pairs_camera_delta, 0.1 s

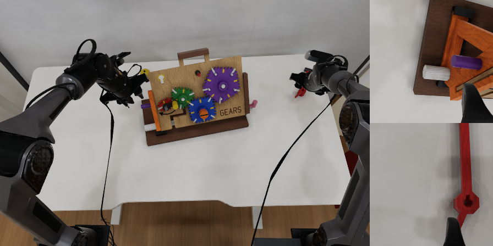R 435 -130 900, 22 3 98, 91 35 -21, 42. L -153 -81 783, 25 23 94, 88 -45 -12, 28. Camera 873, -6 -41 -91

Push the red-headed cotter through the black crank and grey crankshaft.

R: position x=+0 y=+0 z=+0 grip=-1 | L: position x=-36 y=+2 z=+17 rotation rx=-1.5 ry=-1.6 rz=+1.3 grip=-1
